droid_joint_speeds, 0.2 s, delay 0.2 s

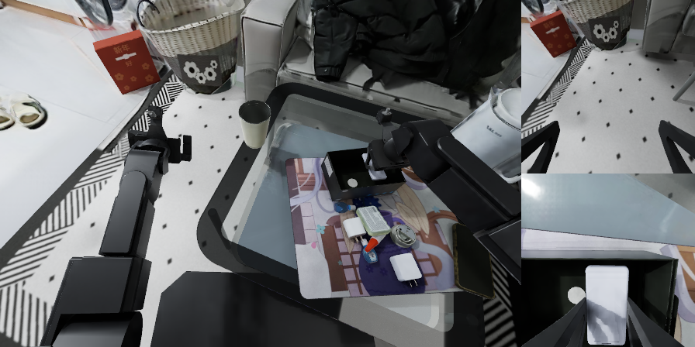R joints -23 37 36 -89 -42 -18 76, 549 -283 66, 22 3 -97, 17 -99 1, 37. L joints 6 -8 1 86 0 0 -36, 611 279 72, 83 11 -54, 3 -99 -15, 99. Torso joints 200. Base. Camera 216 23 581, 50 0 -87, 2 -100 2

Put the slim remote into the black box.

[0.00, 0.00, 0.02, 0.11, 0.00, 0.00, -0.08, 0.74, 0.00, 0.00, 0.00, 0.00, 0.00, 0.00, 0.00, 0.01, 0.000, 0.000, 0.000, 0.00]
